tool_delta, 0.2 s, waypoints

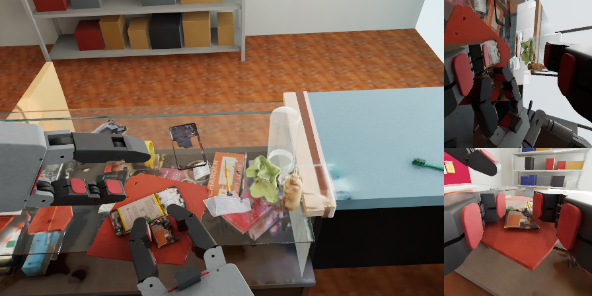R -155 662 455, -45 6 89, 89 0 45, 47. L -203 555 497, 75 51 42, 55 -83 4, 106. Camera 676, -2 71 71, 100 3 0

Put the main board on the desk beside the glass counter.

R500500500500500500499 L505502489500500500500
